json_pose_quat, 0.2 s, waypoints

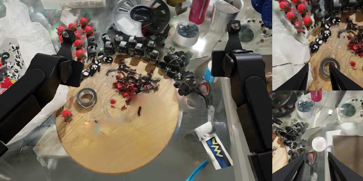R 602 -166 141, 64 6 -77, 8 -100 -1, 41. L 555 251 112, 47 -9 -88, -17 -99 0, 38. Camera 100 48 820, 50 3 -86, 5 -100 0
{"right": {"position": [0.602, -0.166, 0.141], "rotation": [0.018, -0.939, -0.038, -0.341], "gripper": 0.041}, "left": {"position": [0.555, 0.251, 0.112], "rotation": [0.023, 0.965, -0.083, 0.247], "gripper": 0.038}}

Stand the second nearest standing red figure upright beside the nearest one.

{"right": {"position": [0.603, -0.167, 0.140], "rotation": [0.018, -0.939, -0.036, -0.341], "gripper": 0.042}, "left": {"position": [0.660, 0.265, 0.097], "rotation": [0.019, 0.960, -0.067, 0.270], "gripper": 0.037}}
